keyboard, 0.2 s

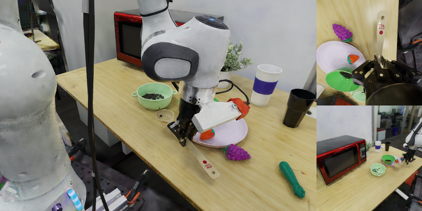R 83 426 451, -6 100 8, -87 -1 -48, 20. Camera 489, 0 55 83, 100 0 0

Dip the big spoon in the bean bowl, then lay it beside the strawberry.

> f15 x20
